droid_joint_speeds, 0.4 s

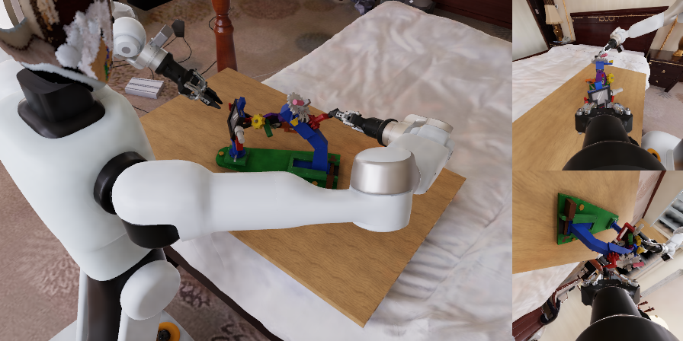R joints 33 45 -89 57 -72 21 67, 623 -128 313, 16 95 -27, -71 30 64, 16. L joints -33 -5 66 -123 -73 32 23, 438 139 311, 42 -67 -61, -85 -53 0, 22. Camera -198 -616 1003, 52 49 -70, 69 -72 0

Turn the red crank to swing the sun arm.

[0.00, 0.00, 0.00, 0.00, 0.00, 0.00, 0.00, 1.00, 0.00, 0.00, 0.00, 0.00, 0.00, 0.00, 0.00, 0.78]
